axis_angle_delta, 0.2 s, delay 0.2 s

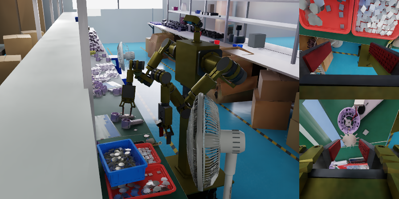R 474 -84 123, 19 26 -95, -93 35 -9, 45. L 409 442 168, 0 2 -100, 2 -100 -2, 83. Camera 949 1676 891, -32 -88 -34, -94 34 0

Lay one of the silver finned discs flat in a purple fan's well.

right position: -0.2 -1.9 -2.8; rotation: 0.44 -0.89 0.09 1.1; gripper: 4.2
left position: 0.2 0.1 0.2
